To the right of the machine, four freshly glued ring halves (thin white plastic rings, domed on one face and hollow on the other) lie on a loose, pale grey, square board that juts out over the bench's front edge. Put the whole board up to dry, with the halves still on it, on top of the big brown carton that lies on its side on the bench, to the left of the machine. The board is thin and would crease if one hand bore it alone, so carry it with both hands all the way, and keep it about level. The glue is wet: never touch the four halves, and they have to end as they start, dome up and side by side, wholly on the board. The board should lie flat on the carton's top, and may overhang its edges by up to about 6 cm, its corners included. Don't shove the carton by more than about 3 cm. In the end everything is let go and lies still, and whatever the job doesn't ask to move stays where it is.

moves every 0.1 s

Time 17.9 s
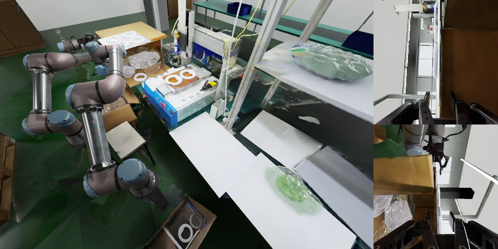C552 R344631541484501599500400501045 L300632598582500557500600500050

R505500462500500500540 L469498478500495500540
R506501451500500500540 L459497472501493500530
R507501444500500500529 L454497469500492500517
R507501450500500500515 L459497472500493500505
R506501457500500500506 L466497476500494500500
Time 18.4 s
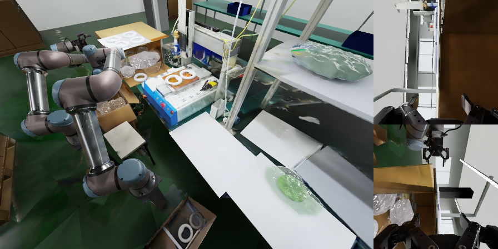C552 R346631528484500599500400500086 L289632590579500562500600500087

R504501471 L477497483500496500500
R502501482 L486497489
R501501490 L493497493
R500501495 L497497495
R500500497 L499497497
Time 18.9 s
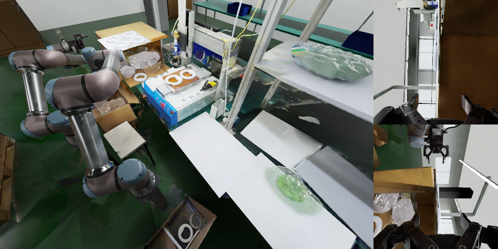C552 R347631523484500599500400500087 L284632587577500564500600500087

L500497497
L500497498
L501497498
L501498498
L501498498
L501498498
L501498498
L501497498
L501497498
L501497498
L500498499
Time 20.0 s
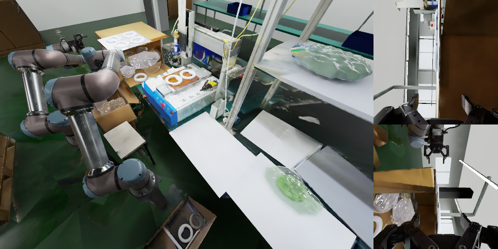C552 R347631522484500599500400500087 L284631587577500564500600500087

hold
hold
hold
hold
hold
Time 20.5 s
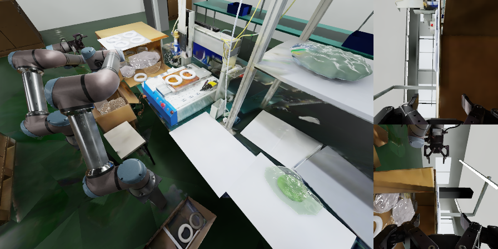C552 R347631522484500599500400500087 L284631587577500564500600500087

hold
hold
hold
hold
hold
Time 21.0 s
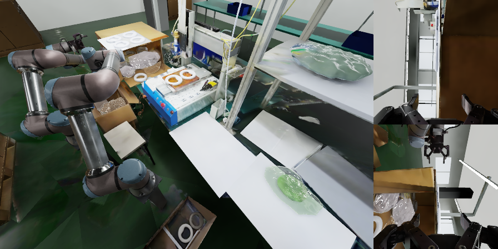C552 R347631522484500599500400500087 L284631587577500564500600500087

done
